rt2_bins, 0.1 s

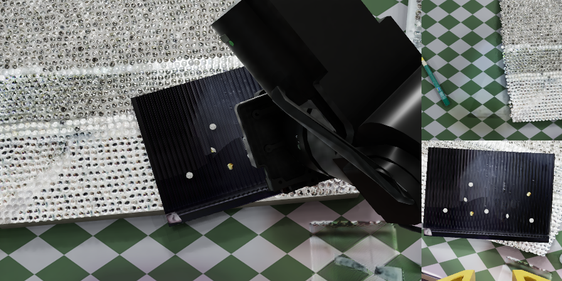R 228 -48 216, 44 15 -88, 36 -93 2, 19. L 267 278 318, 46 2 -89, 2 -100 -1, 94. Camera 8 5 718, 38 1 -93, 0 -100 -1

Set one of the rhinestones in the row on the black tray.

0 132 124 119 125 133 141 199 128 128 128 128 128 128 0
